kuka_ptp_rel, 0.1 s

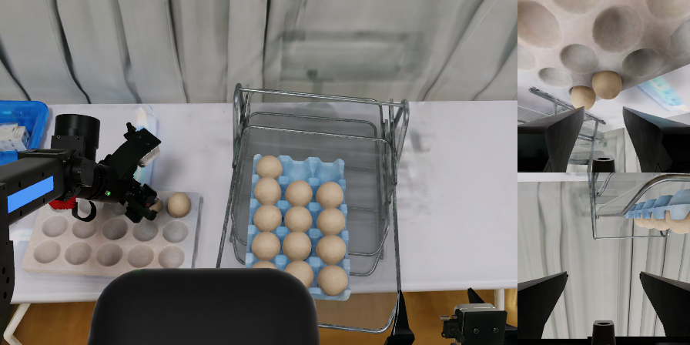R joints 2 4 1 0 1 2, 250 -247 243, 99 2 -12, -2 100 1, 86. L joints -3 130 90 -18 23 35, 522 157 80, 41 -42 -81, 70 72 -2, 47. Camera -7 -5 856, 59 -4 -80, -3 -100 3

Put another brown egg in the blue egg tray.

L: PTP_REL {A1 0.04, A2 0.23, A3 0.11, A4 -0.05, A5 0.14, A6 0.16}
L: GRIP(45.6)
